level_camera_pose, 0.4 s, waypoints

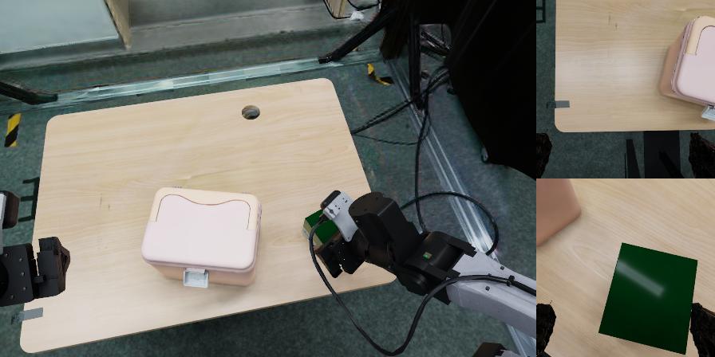R 126 696 257, -42 78 46, 72 -2 69, 93. L -321 491 140, -7 88 47, 99 0 16, 94. Camera 810, 0 88 48, 100 0 0
R531674314458578546572498569093 L420623285493588547599500516094

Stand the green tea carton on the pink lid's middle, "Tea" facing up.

R540675311469581551585499553094
